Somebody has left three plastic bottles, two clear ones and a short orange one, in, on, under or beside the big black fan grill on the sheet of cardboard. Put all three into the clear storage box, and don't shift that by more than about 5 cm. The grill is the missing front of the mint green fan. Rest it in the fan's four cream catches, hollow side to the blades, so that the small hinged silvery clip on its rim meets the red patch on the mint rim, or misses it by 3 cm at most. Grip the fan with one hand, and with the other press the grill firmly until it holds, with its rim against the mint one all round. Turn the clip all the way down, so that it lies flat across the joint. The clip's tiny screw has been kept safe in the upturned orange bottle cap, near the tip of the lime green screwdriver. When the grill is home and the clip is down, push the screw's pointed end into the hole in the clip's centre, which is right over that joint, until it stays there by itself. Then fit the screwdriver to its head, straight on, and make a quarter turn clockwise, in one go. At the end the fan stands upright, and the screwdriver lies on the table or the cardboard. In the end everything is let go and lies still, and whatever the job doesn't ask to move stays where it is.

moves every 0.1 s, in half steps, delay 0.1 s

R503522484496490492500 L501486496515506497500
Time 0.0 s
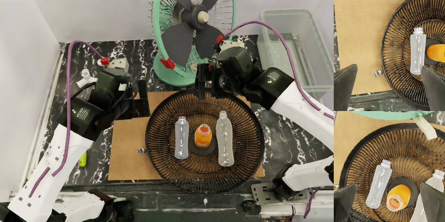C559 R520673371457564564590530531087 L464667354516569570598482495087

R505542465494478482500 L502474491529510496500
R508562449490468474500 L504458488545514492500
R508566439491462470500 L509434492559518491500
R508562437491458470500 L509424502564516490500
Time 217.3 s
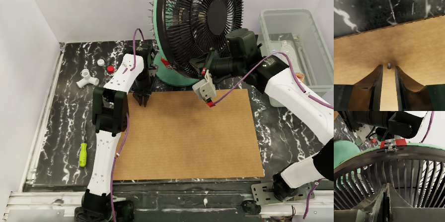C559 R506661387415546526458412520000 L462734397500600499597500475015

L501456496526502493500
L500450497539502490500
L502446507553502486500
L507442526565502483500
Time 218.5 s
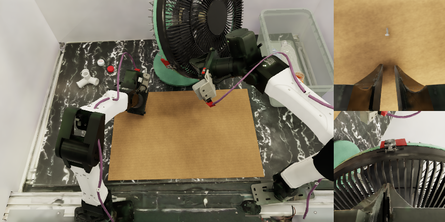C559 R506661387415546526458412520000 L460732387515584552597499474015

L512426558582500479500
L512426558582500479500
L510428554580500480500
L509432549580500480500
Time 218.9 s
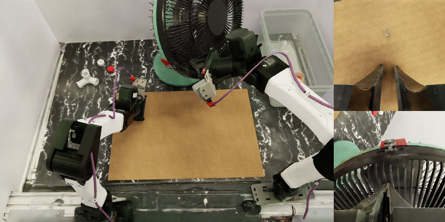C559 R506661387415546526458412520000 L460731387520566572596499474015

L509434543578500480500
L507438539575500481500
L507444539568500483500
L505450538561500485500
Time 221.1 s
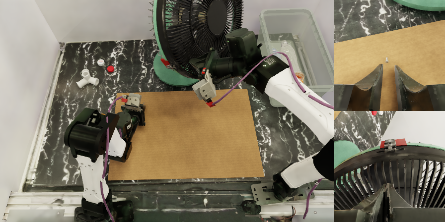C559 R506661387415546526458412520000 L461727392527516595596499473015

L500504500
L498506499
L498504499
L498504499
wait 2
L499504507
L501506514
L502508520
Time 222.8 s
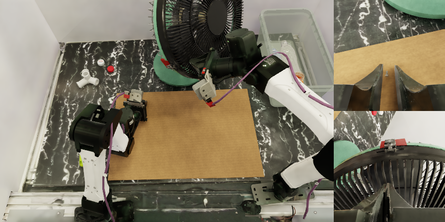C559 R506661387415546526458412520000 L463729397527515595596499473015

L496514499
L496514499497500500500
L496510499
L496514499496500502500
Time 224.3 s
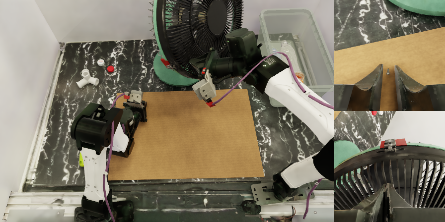C559 R506661387415546526458412520000 L462730398527515595596499473015

L498512496
L498512496
L498512496
L498510496
L498510496
L498510496
L498510496
L498510496
L498510496
L498510496
L498500499497498500500
L500492500500500500500
L498490496
L496490492
L496490492
L498490493
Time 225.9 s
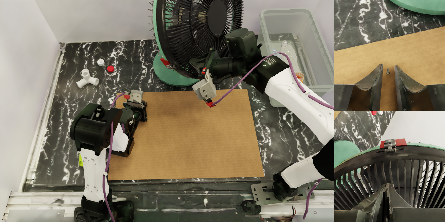C559 R506661387415546526458412520000 L462730397527516595596499473015

L498494493
L496496492
L498500490
L498502490500498500500
L498504490
L496508489
L496508489
L496508489
L496508489
L498508490
L498506490
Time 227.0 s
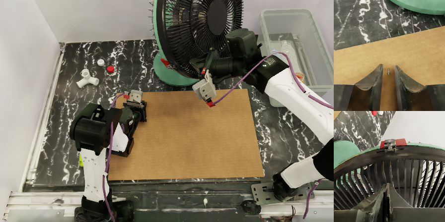C559 R506661387415546526458412520000 L462730397527516595596499473015

L498506493
L499508494
L500506497
L500506497
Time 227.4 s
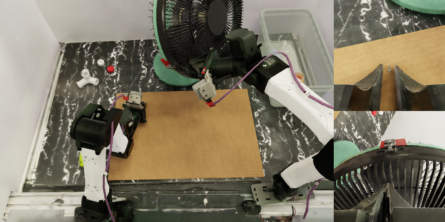C559 R506661387415546526458412520000 L462730397527515595596500473015

L500506497
L500508497
L500506497
L501506498497500500494
L502504501497500500494
L502504501497500500495
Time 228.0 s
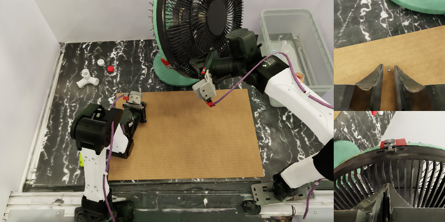C559 R506661387415546526458412520000 L462730396527515595596500473009

L496504502
L496504502
L496504502
L496504502
L496504502
L496504502
L496504502
L496504502
L496504502
L496504502
L496504502
L497498503
L497492503500500500500
L497492503
L497492503
L497492503
L497492503
L497494503
L496498502
L496500502
L496502502497500500500
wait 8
L496502502
hold
L497490503500500500500
L498478506504500498500
L498480506
L498480506
L498480506
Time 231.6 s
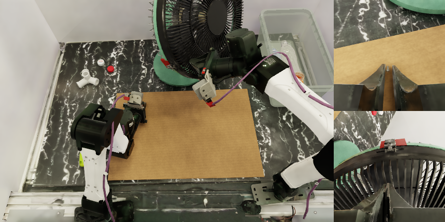C559 R506661387415546526458412520000 L463730396527515595596500473008

L498480506
L498484506
L497488503501500498500
L497492503
L497494503500500500500
L497496503
L497498503
hold
L496500502
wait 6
L497492503
L499486504503500500500
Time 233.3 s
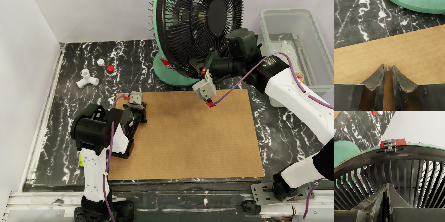C559 R506661387415546526458412520000 L462730396527515595596500472008

L499486504
L499486504
L499486504
L499486504
L499486504
L499486504
L499486504
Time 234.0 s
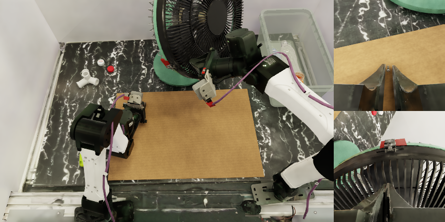C559 R506661387415546526458412520000 L462730396527516595596499472008

L499486504
L499486504
L502488504
L502488504
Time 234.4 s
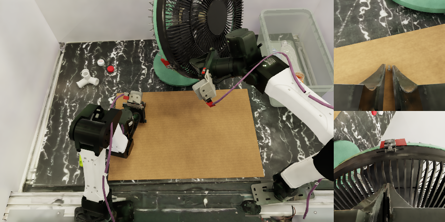C559 R506661387415546526458412520000 L462730396527517595596499473008

L502488504
L502488504
L502488504
L502488504
L502488504
L502488504
L502488504
L502488504
L502488504
L502488504
L502490504
L502490504
L502490504
L502490504
L503490503
L503490503
L506490502
L506490502
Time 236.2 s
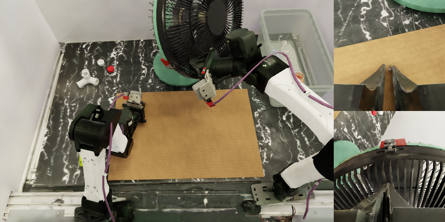C559 R506661387415546526458412520000 L461730396527516595596500473008

L503492503
L505494504
L506494502
L504496501501500498500
L504500501
L504502501
L504504501
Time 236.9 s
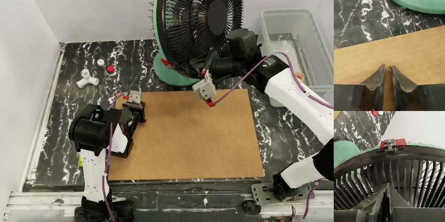C559 R506661387415546526458412520000 L461730397526516595596500473008

L504504501
L506504502
L506504502
L506504502
L504504501
L502506501
L500508500
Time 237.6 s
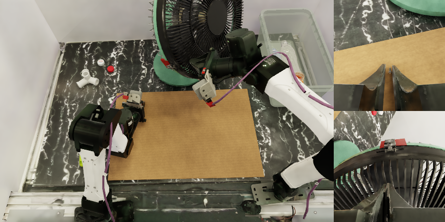C559 R506661387415546526458412520000 L461729397526515595596500473008

L501508498
L501506498
hold
hold
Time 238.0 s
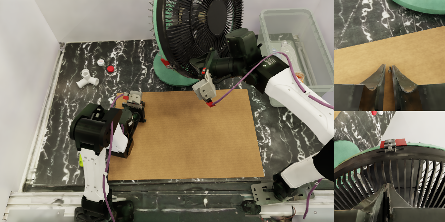C559 R506661387415546526458412520000 L461730397526515595596500473008

hold
hold
L503500500
L503500500498500499492
L503500500498500499492
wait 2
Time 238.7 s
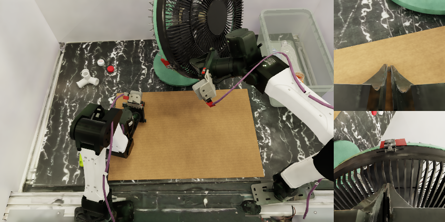C559 R506661387415546526458412520000 L462730397526515595596500473003

hold
L500494500500500500497
L500486503503500500497
L500478503506500499497
L502470504507500498497
L502470504507500498497
L502472504506500499497
L500474503
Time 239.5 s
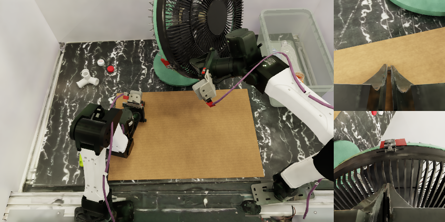C559 R506661387415546526458412520000 L462729397526514595596499473004

L500476503
L500480503
L500482503
L499484502
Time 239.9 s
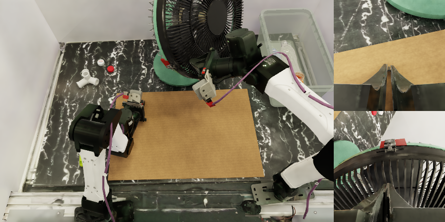C559 R506661387415546526458412520000 L462727397526513596596499473004

L499490502
hold
hold
hold
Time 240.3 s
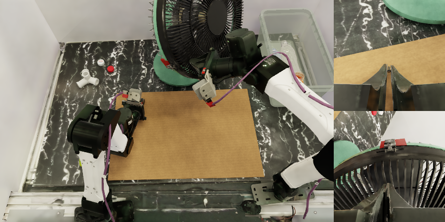C559 R506661387415546526458412520000 L462726398526513596596499473004

hold
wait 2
L496472492
L492444481
L502410468503506493497
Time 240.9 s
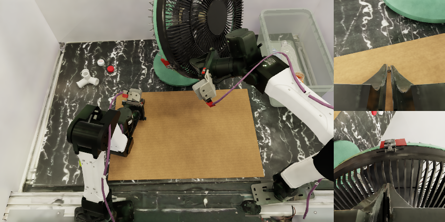C559 R506661387415546526458412520000 L462723398526512596596499473004

L514398454504510483497
L533408444499518473497
L550426438493524464497
L563430435490530458497
